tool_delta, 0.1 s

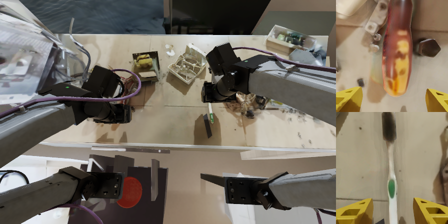R 162 498 252, -1 97 26, 100 1 3, 37. L -196 498 178, -1 98 22, 100 1 2, 59. Camera 548, -2 93 36, 100 2 0

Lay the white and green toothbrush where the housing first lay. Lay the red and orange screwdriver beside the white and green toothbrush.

R489501534499499498501 L503503528498503503501
